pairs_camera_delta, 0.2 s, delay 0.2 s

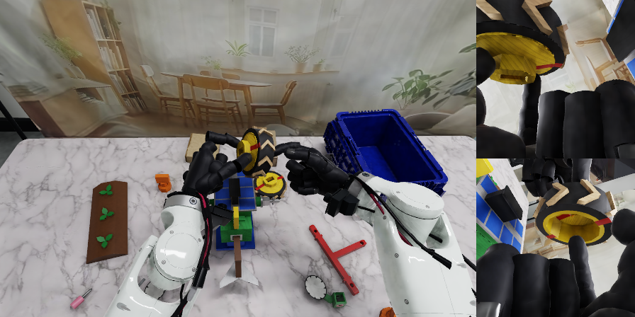R 86 -6 573, -81 -46 -36, 38 3 -92, 37, tips -21 -132 200, -9 -174 194, -30 -137 94, -13 -136 82, 2 -128 80. L 8 -10 587, 93 -36 11, -30 -52 80, 39, tips -41 140 189, -26 179 184, -29 139 86, -18 136 76, 1 130 70. Camera 715, 0 -68 -73

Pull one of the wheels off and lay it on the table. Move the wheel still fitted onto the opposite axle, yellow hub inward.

R: position x=-15 y=-2 z=-5 rotation rx=-0.7 ry=-0.4 rz=+0.4 grip=-2 thumb thumb_x=+0 thumb_y=+0 thumb_z=+0 index index_x=+0 index_y=+0 index_z=+0 | L: position x=+0 y=+0 z=+0 grip=-14 thumb thumb_x=-1 thumb_y=+0 thumb_z=+0 index index_x=+0 index_y=+1 index_z=+0
